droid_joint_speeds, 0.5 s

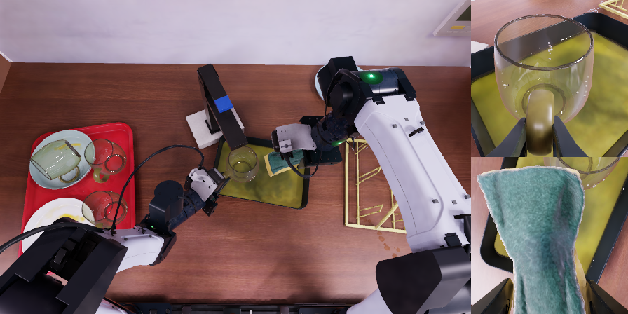R joints 8 112 105 -83 -15 -90, 361 -145 170, -4 26 -97, 99 16 0, 46. L joints -24 105 23 59 21 10, 334 35 67, 64 -68 -36, -73 -69 -1, 17. Camera 149 -1 707, 36 1 -93, 2 -100 0

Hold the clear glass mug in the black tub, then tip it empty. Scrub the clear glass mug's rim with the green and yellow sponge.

[0.06, -0.11, -0.28, 0.26, 0.06, 0.64, 1.00, -0.29, 0.10, 0.09, 0.02, -0.13, -0.04, 1.00]
